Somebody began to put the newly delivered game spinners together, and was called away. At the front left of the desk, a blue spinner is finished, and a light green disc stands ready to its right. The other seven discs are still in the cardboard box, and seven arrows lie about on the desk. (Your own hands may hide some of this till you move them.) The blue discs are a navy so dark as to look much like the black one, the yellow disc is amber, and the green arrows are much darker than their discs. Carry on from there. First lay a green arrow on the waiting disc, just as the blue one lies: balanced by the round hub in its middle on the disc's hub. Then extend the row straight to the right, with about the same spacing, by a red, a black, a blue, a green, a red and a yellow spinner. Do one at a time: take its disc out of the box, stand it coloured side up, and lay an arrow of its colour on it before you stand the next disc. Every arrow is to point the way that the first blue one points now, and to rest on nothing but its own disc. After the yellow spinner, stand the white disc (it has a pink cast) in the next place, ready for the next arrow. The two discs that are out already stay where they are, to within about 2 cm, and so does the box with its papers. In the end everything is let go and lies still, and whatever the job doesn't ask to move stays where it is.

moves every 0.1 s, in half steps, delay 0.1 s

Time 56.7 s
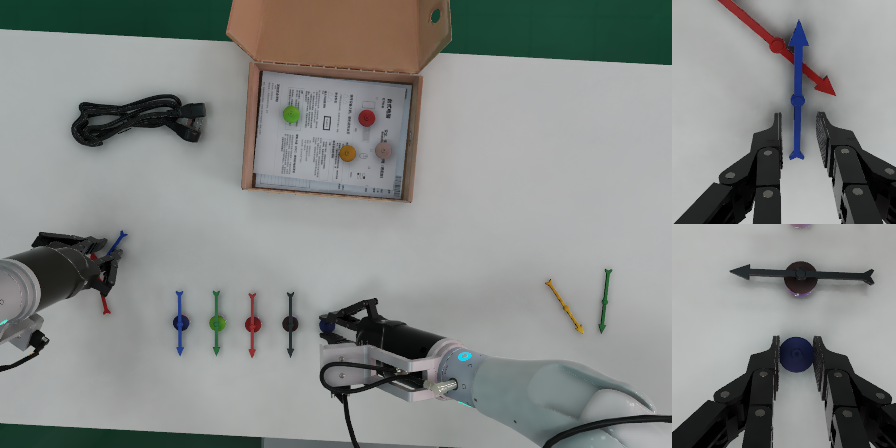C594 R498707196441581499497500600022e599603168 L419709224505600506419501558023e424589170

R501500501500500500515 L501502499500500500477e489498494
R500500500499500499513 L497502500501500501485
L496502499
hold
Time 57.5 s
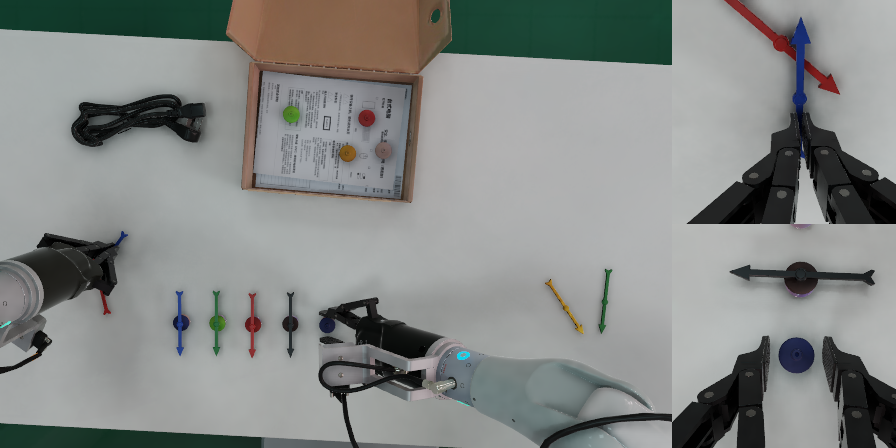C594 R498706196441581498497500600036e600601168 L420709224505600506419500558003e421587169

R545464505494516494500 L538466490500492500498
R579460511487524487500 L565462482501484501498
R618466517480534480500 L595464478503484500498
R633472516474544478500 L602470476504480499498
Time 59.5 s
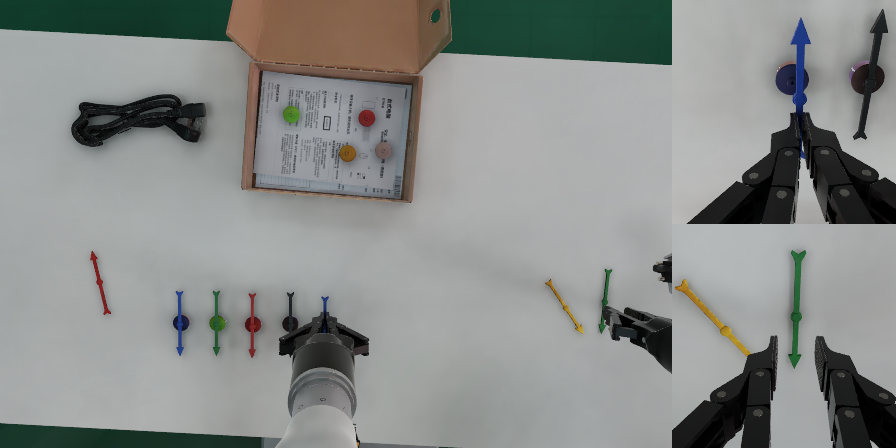C594 R605700205500600500600500492025e617575158 L500700201499599511400499501003e455573179

R496500499
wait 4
L500504500
L503508500
L504518499
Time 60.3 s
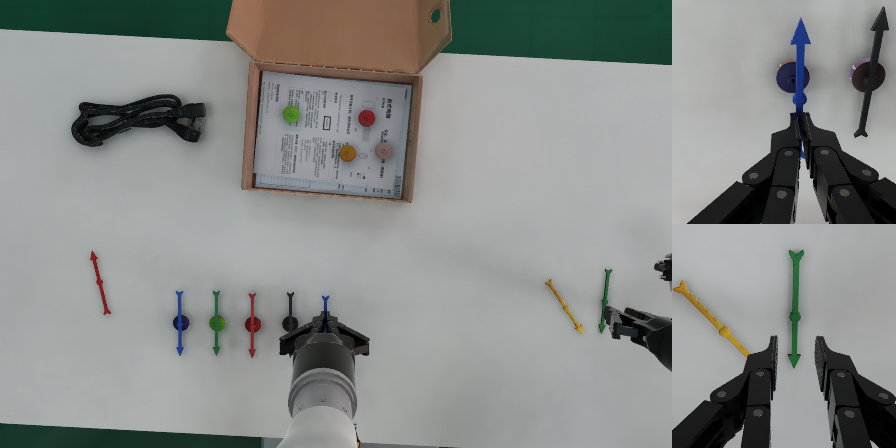C594 R605700204500600500600500493025e617575159 L500700201500599511400500501003e455573179

L503526497
L500524497
L500520497
L499514499
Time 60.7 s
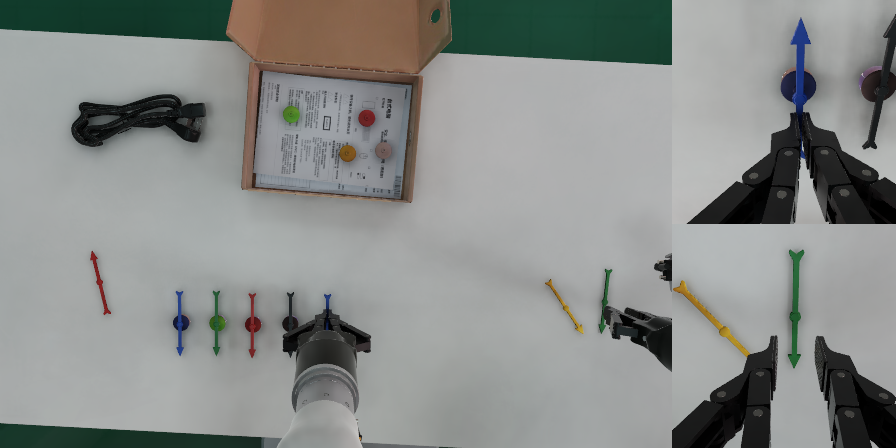C594 R605700204500600500600500493025e617575159 L501704201500599511400500501003e456576180

L499512499
L499506499
L499504499
hold
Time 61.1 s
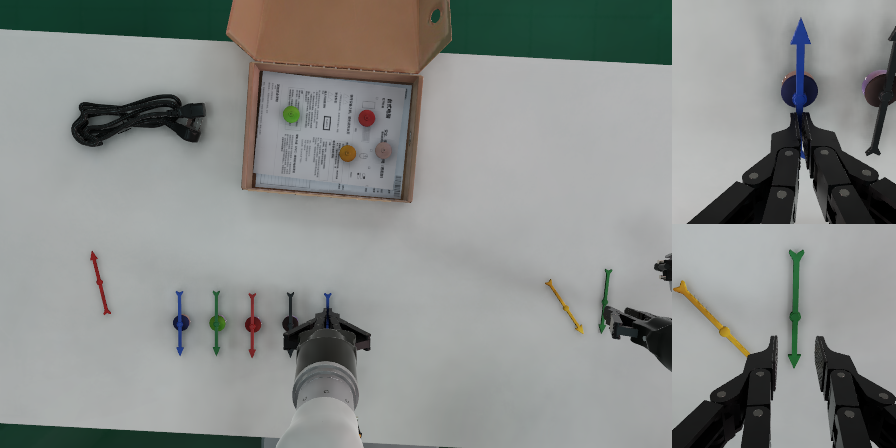C594 R605700204500600500600500493025e617575159 L501705201500599511400500501003e456577180

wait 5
L500500500500500500514
L500500500500500500508
L500500500500500500519
L500500500500500500514
L500488503500494500510
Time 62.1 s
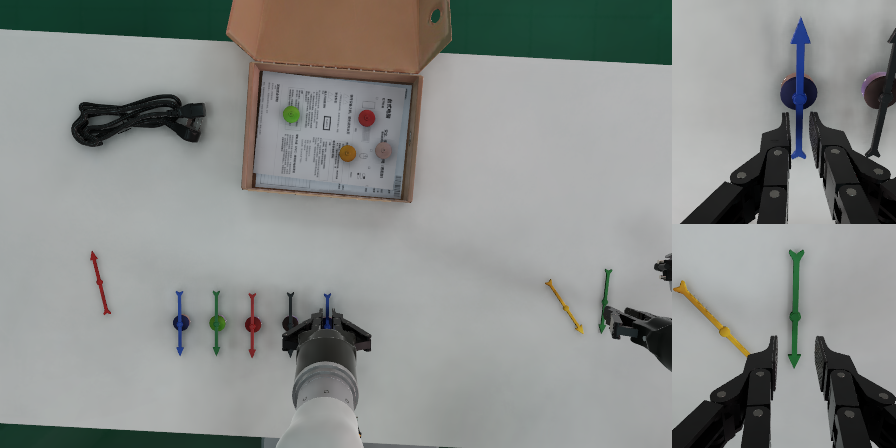C594 R605700204500600500600500493025e617575159 L501705201500599511400500501017e456577180

L500476506497488500500
L497464523494462500500
L495458534493438499500
L495462545490418496500
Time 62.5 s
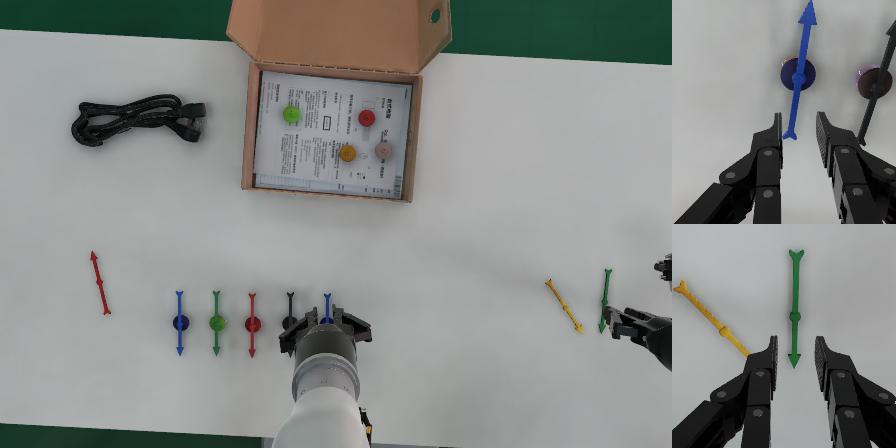C594 R605700204500600500600500493025e617575159 L499700205497600507403499475023e459575180

L495468548487406493500
L493476552487402490500
L496482547489402489500
L496486550493400485500
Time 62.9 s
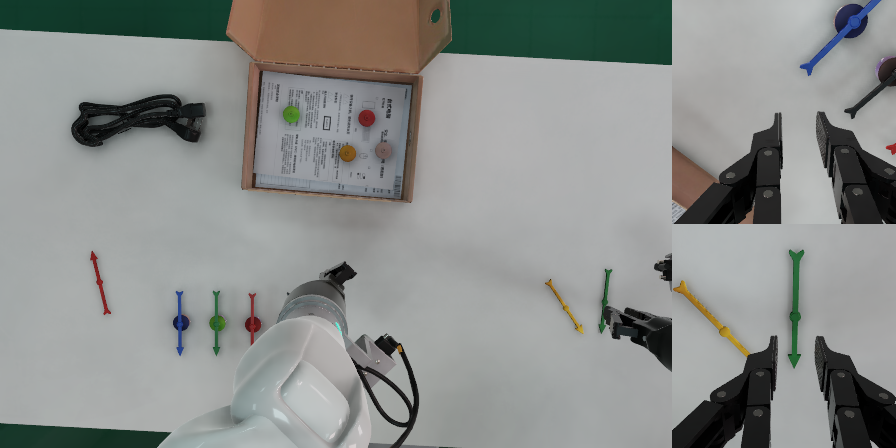C594 R605700204500600500600500493025e617575159 L497694216501600500435500424023e463576180

L499488552498402482500
L492488559500402480507
L486488565500400480507
L484490568500400480507
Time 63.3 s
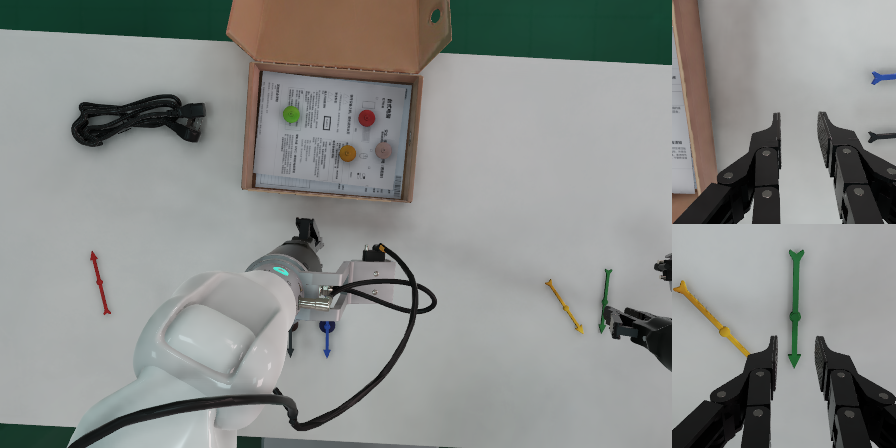C594 R605700204500600500600500493025e617575159 L496692227513599503503502400027e460577180

L485492569501402482500
L485494569507408484505
L489496545507446493500
L486494548510448493500
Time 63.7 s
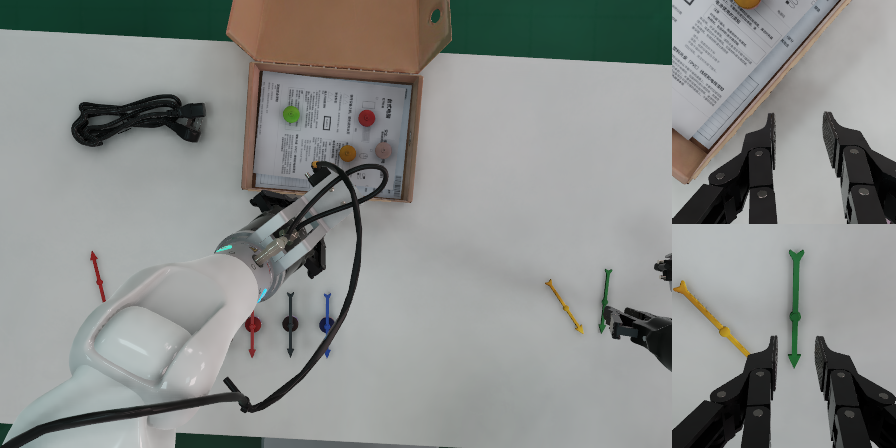C594 R605700204500600500600500493025e617575159 L494691240518597515564500424033e451577179

L489494537507456493500
L488496547511454494500
L488496541510458496500e501478499
L491496550513454496500e520474500
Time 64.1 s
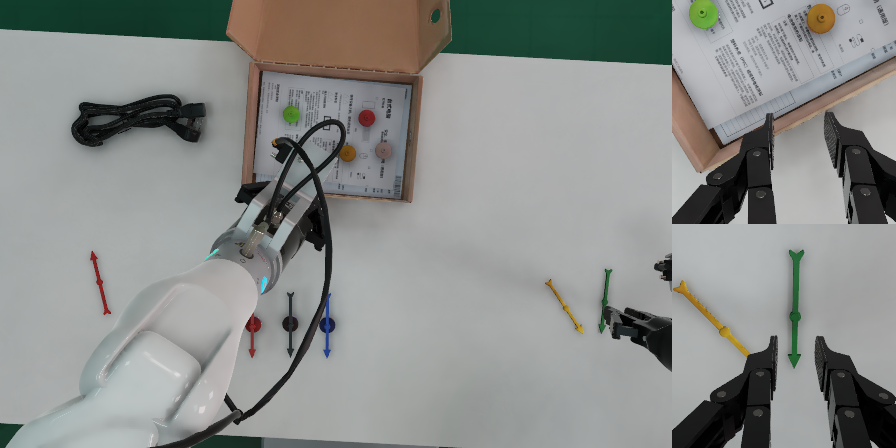C594 R605700204500600500600500493025e617575159 L492691248515595527587500451034e448574179

L495494540510460496500
L495498562516456498500
L488504589523436497500
L492514596525462500500
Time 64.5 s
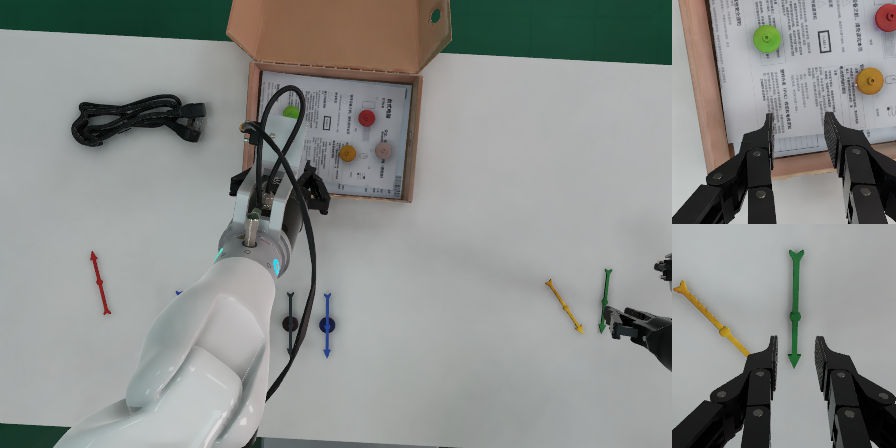C594 R605700204500600500600500493025e617575159 L487691263502590543600499496034e454573179

L502524583523494503500
L495530551514498500500
L495532523
L501518504
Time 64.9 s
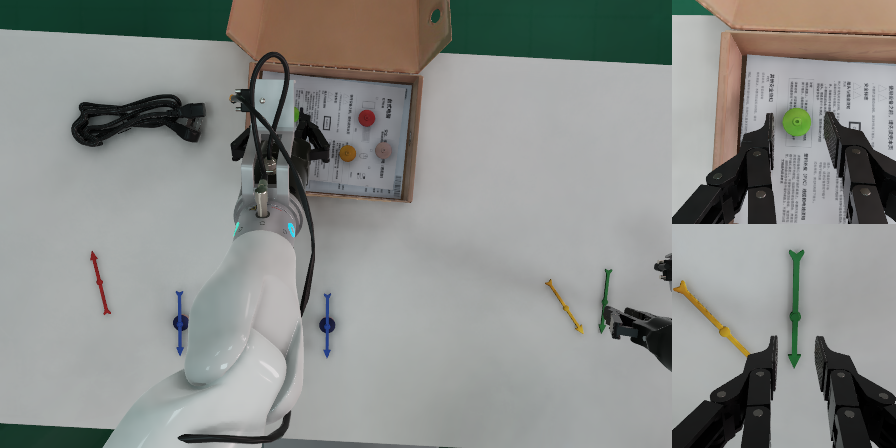C594 R605700204500600500600500493025e617575159 L486695275500585552600501498034e461578180

L501508499
L504502499
hold
hold
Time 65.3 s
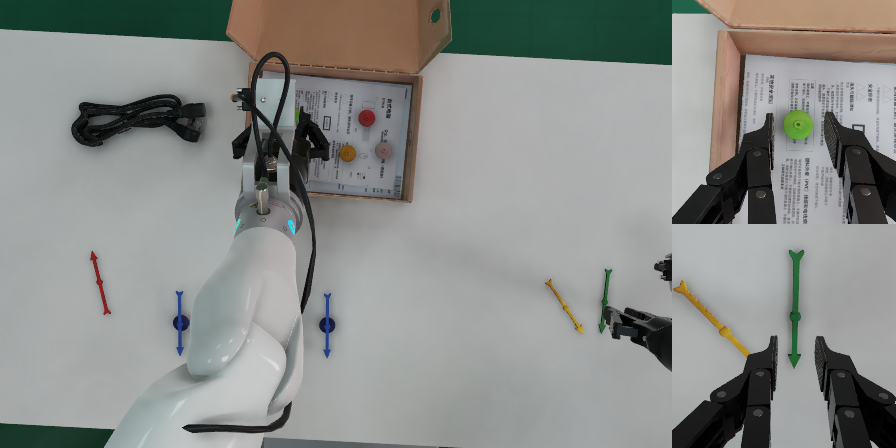C594 R605700204500600500600500493025e617575159 L486696275500585552600501499034e461581180

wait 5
L500506503
L500512506
L500526503
L500536503
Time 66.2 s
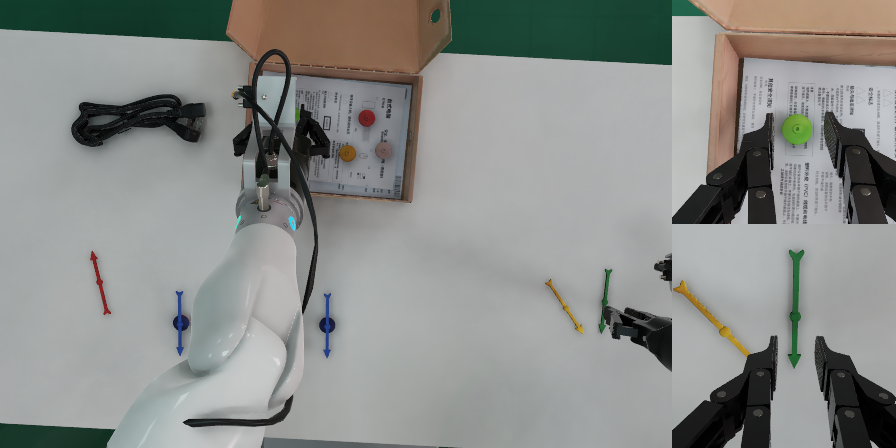C594 R605700204500600500600500493025e617575159 L486698276500585552600500499034e462583180

L501538501
L503534500
L503524497
L501516499
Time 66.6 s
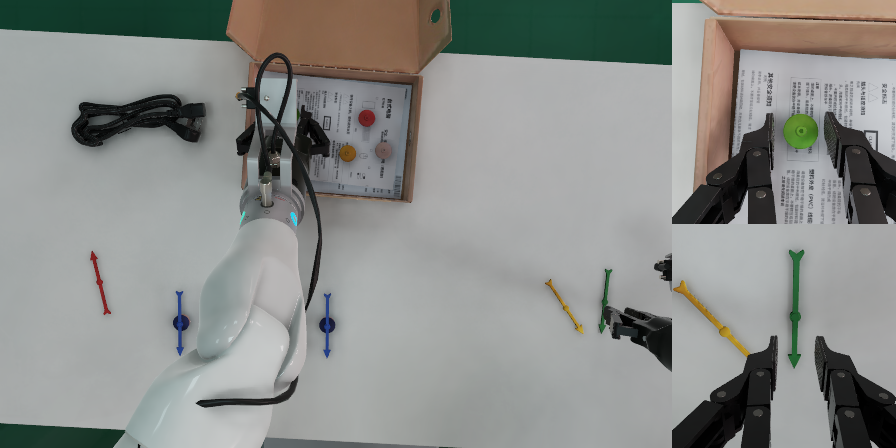C594 R605700204500600500600500493025e617575159 L486705276500585552600500499034e464588179

L500506500
hold
hold
hold
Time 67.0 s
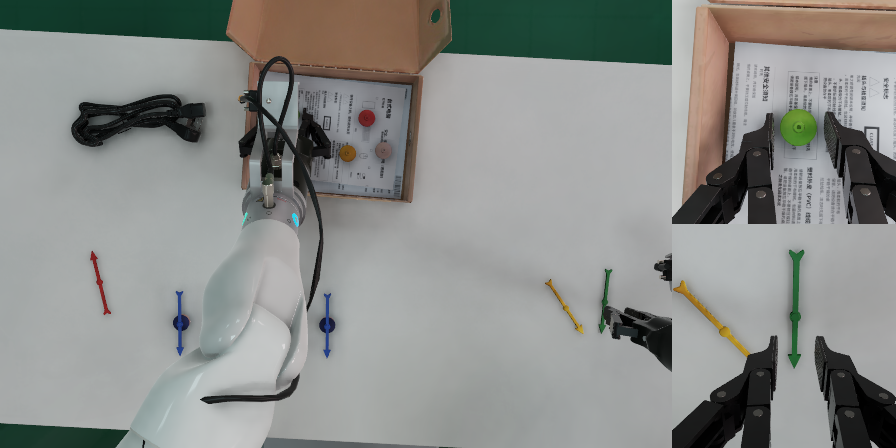C594 R605700204500600500600500493025e617575159 L487706276501585552600500499034e464589179

hold
L499498501501500501466
L499500501501500501466
L501500501500502500477
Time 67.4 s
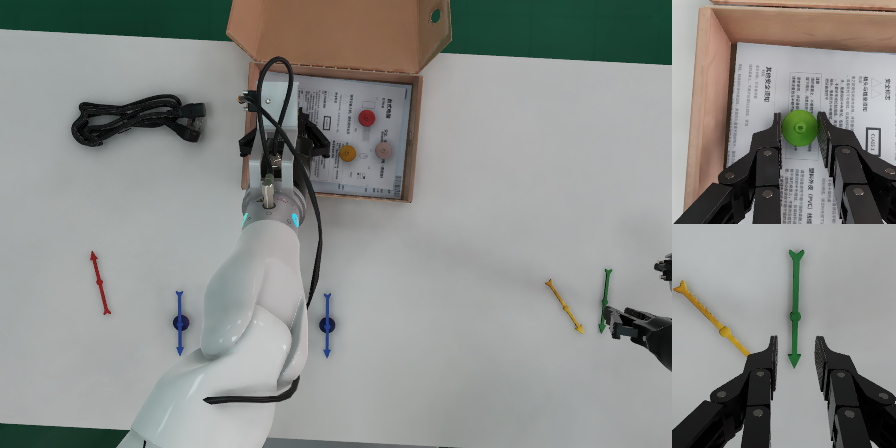C594 R605700204500600500600500493025e617575159 L486706276500585552600501499023e464589179

L500500500500500500478
L499500499500498500478
L497500500500502500478
L500486500
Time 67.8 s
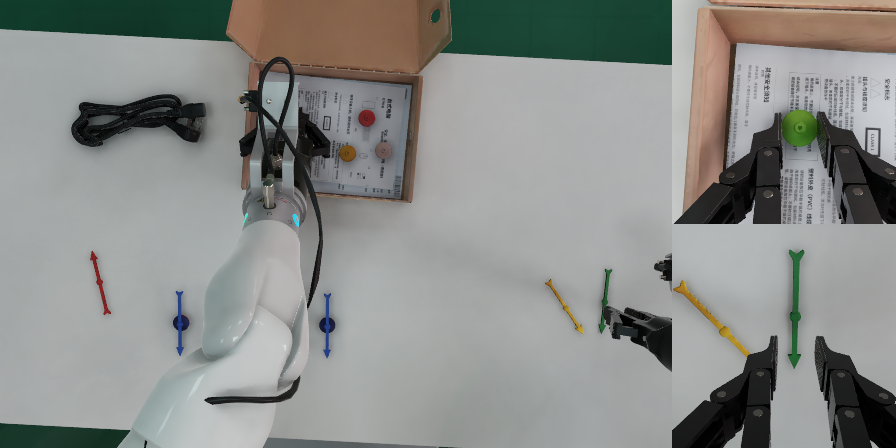C594 R605700204500600500600500493025e617575159 L487705276500585552600501498023e463588179

L500474497
L506448483501518501490
L510430467501536501490
L509428448503554500490
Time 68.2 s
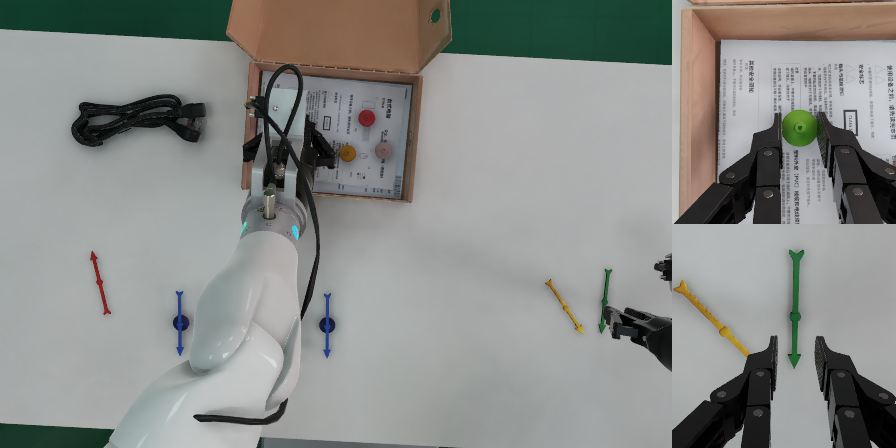C594 R605700204500600500600500493025e617575159 L490700272506586551599500488023e457582179

L511438435503564500490
L516462418500568497490
L518474414500568494490
L523492397499572496490
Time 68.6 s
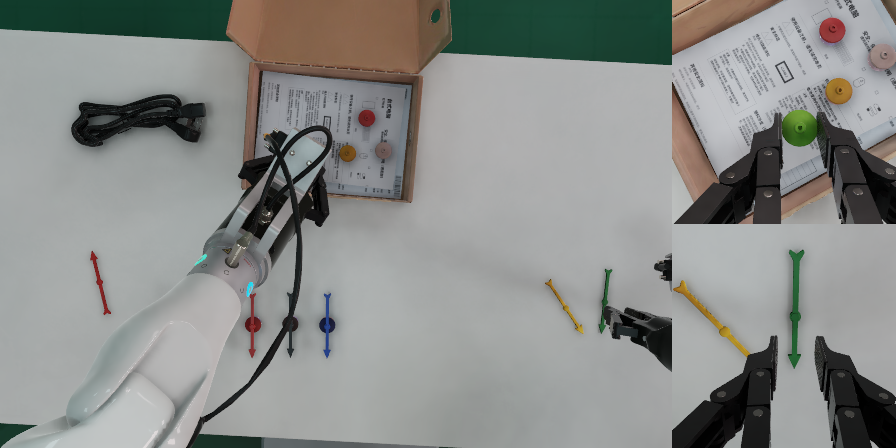C594 R605700204500600500600500493025e617575159 L496689256531585543579503439023e434575175

L527502381497578497490e425556468
L536510370496580496490e452558478
L541516364496582496490e480556489
L545524354494580497490e501550499
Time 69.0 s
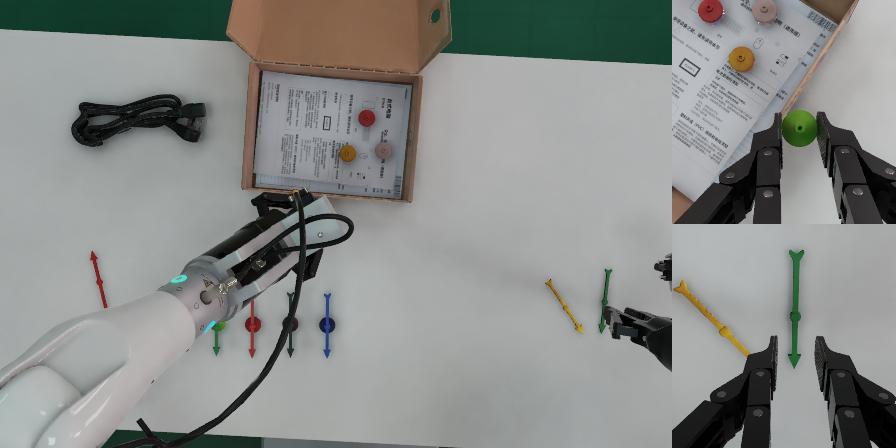C594 R605700204500600500600500493025e617575159 L501690239545585526545503411023e424581171

L548530354494574497490
L548542362493552499490
L547546372496538499490
L536548395500522500490
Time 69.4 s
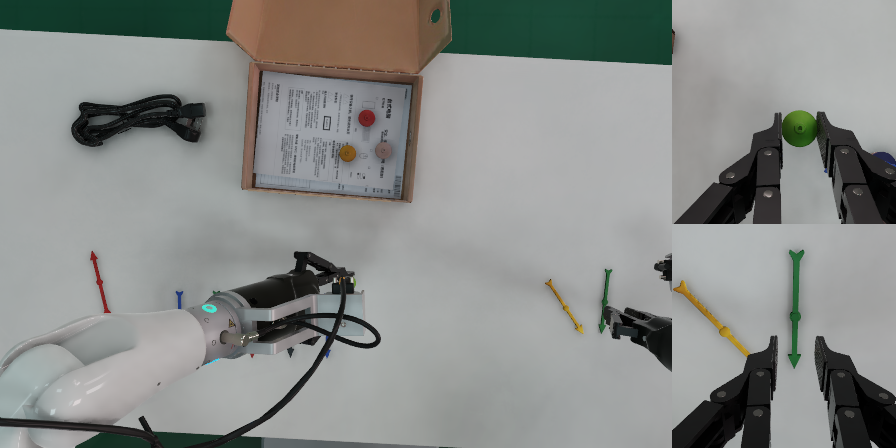C594 R605700204500600500600500493025e617575159 L511696212553585501501501400023e425589171

L521548425
L510538456
L505530474
L501522490
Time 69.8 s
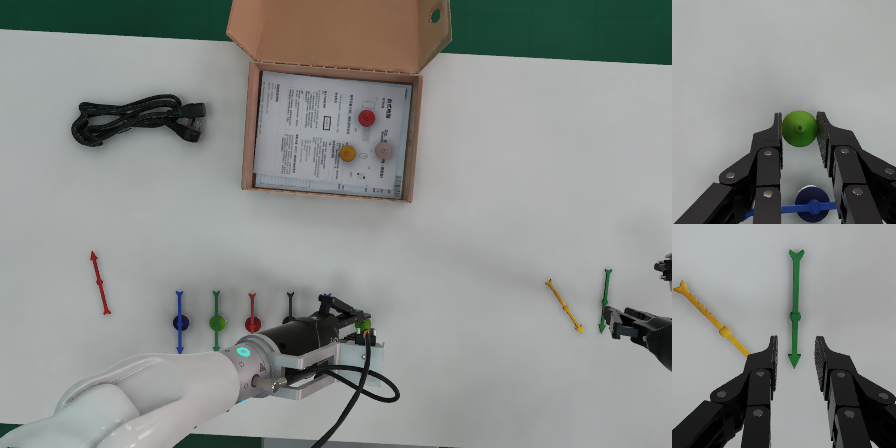C594 R605700204500600500600500493025e617575159 L515705198552585498495501400023e422593169

L500516494
L499508499
hold
hold
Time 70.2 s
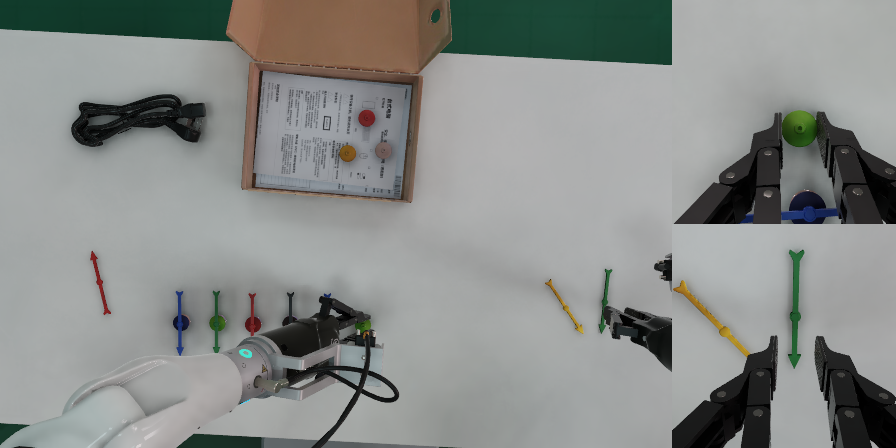C594 R605700204500600500600500493025e617575159 L515707197552585498495501400023e422594169

hold
R500506494
R498510490
R500526489
R503538489
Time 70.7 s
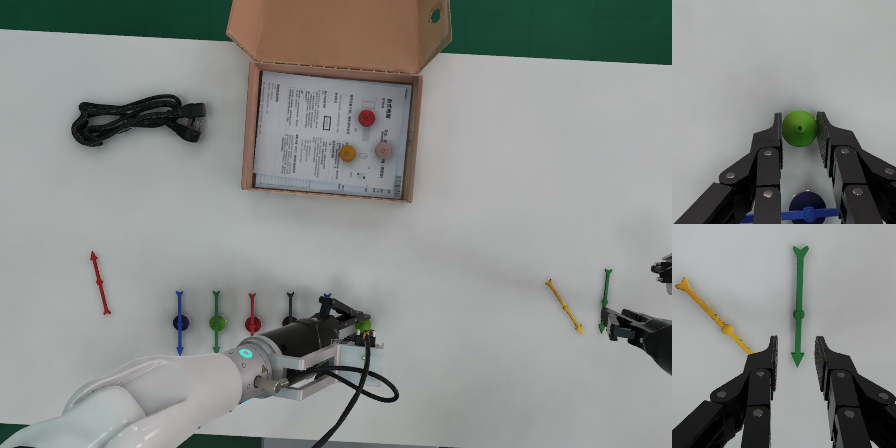C594 R604701204500600500600500493025e618576158 L515707197552585498495501400023e422594169

R503538489
R504534493
R503524497
R503516497
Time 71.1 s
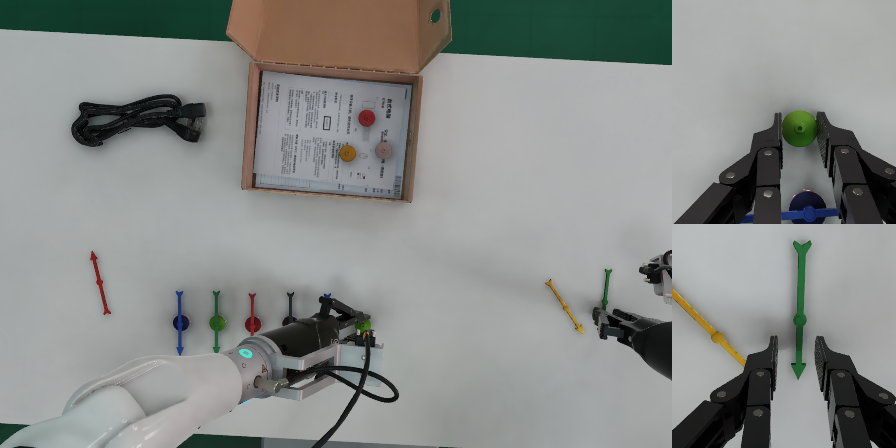C594 R604708202500600500600500492025e618579158 L515707197552585498495501400023e422594169

R501506501
hold
hold
hold
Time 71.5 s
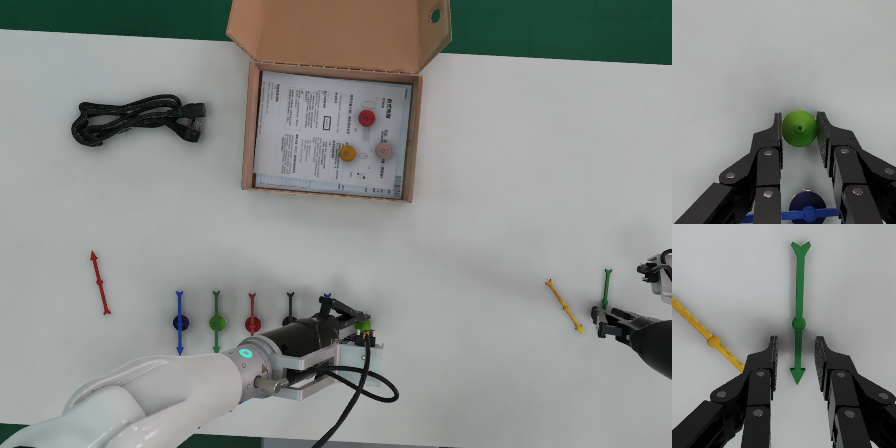C594 R604709202500600500600500492025e618579158 L515707197552585498495501400023e422594169

hold
R501502499500498500475 L500500500500500500514
R501502499500498500475 L500500500500500500514
R499502499500500500485 L500500500500500500512
R497500497
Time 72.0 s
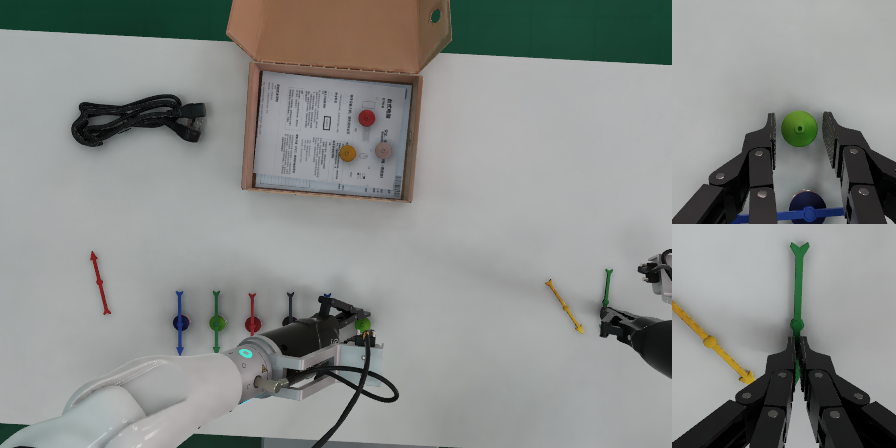C594 R605709202500600500600500493003e618579158 L515707197552585498495501400035e422594169

hold
hold
hold
R496488499 L497488500500502500500
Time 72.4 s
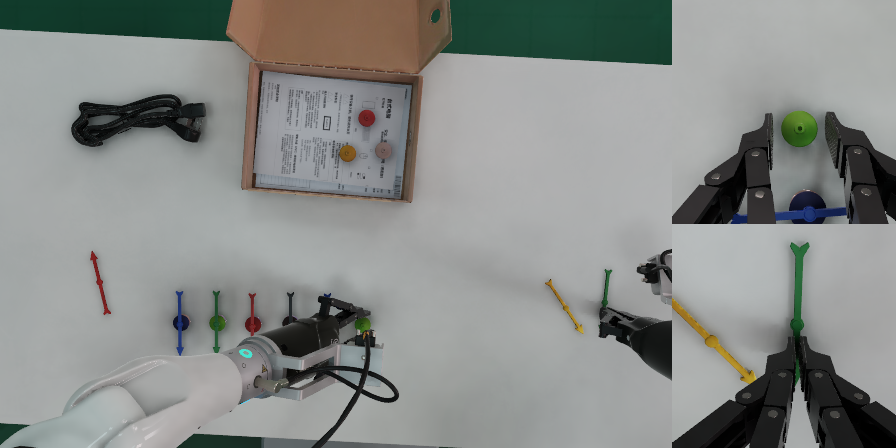C594 R605709202500600500600500493003e618579158 L515707197552585498495501400035e422594169

R490474499 L492476500499504501500
R456458499 L460462509500514506500
R426452495 L432456518502524510500
R392458495501494499498 L401462524503534514500
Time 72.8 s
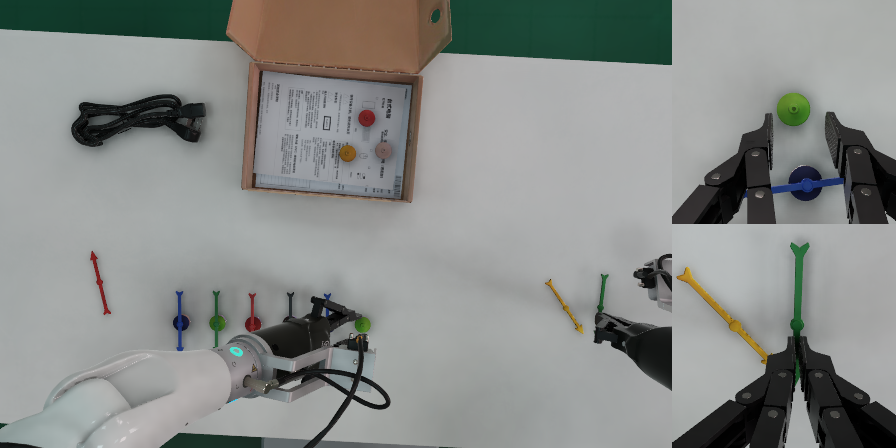C594 R596703200499600499600501492003e615575160 L507702198548587493484501401035e424590170

R377466494501492499498 L387468521503542517500
R364478490497490500498 L379478521504542518500
R364484493497492500498 L381482521507544518500
R358490490496494499498 L376490521509546520495
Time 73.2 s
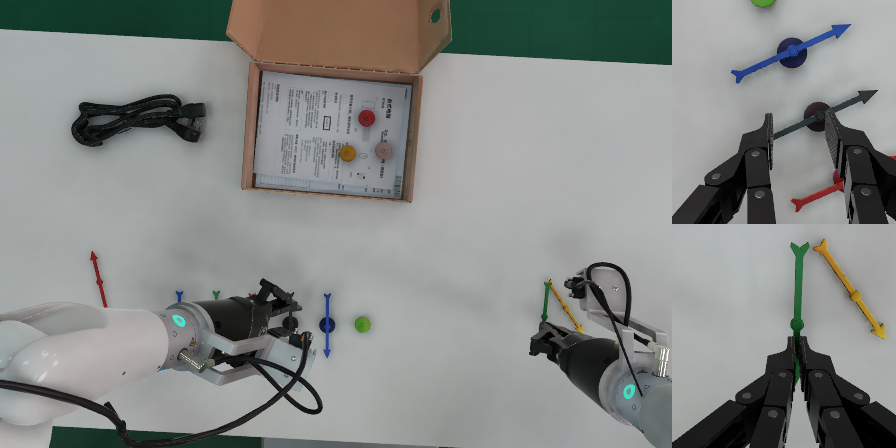C594 R571698198500600498600500493003e604571167 L482698202533593484453502412035e430585173

R358492487499492499498 L373496521510546518495
R358496487501492499498 L373498521511544517493
R357498486503492500498 L370500521514544517495
R354500489504492501498 L367502524516544515494
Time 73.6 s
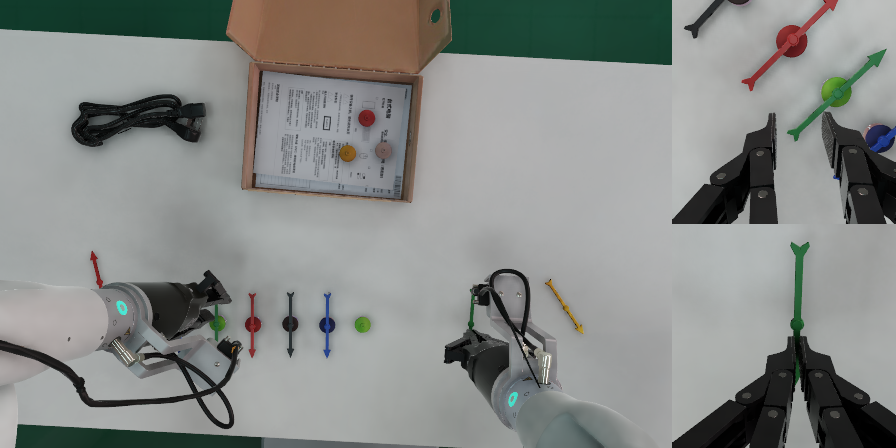C594 R548697196501600497600499495003e587569175 L459698206518597484428501430030e434583175

R356504487504492501498 L364504527516544513495
R375506487503494500498 L362506527517544511500
R392506487 L364506527518542510500e438480469
R428504491 L381506521516536507500e437480467
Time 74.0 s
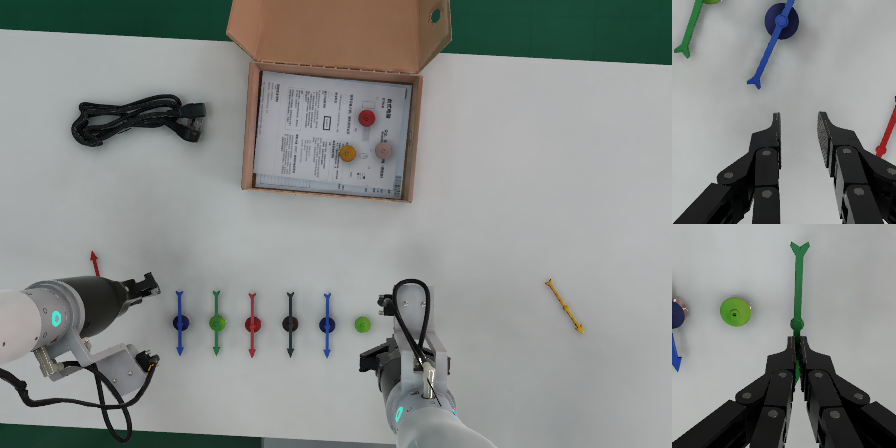C594 R520698194500600500600500498003e566570179 L429700211503600493407501464025e425581171

R452502492 L401502518514528506500
R480500497 L438502515511518503500
R491500497 L455502506507510501500
L480500503
